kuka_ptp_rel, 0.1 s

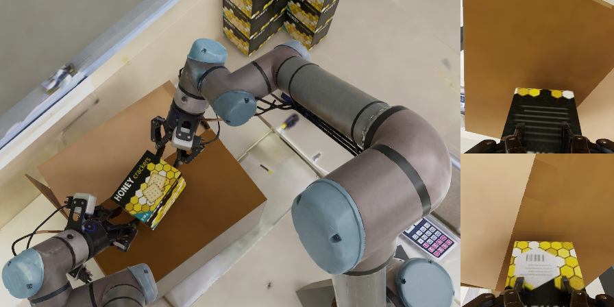R joints 97 -63 99 -108 -55 -118, 526 44 507, -28 57 -77, -90 -44 -1, 45. L joints 86 -79 138 -170 -123 47, 452 191 505, 22 -59 -77, 89 44 -9, 46. Camera 167 73 1574, 27 -15 -95, -49 -87 0

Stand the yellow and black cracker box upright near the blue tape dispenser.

R: PTP_REL {A1 -0.38, A2 -0.17, A3 0.19, A4 0.07, A5 -0.10, A6 -0.17}
R: GRIP(45.4)
L: PTP_REL {A1 -0.43, A2 0.17, A3 -0.20, A4 0.01, A5 0.07, A6 0.06}
L: GRIP(45.4)
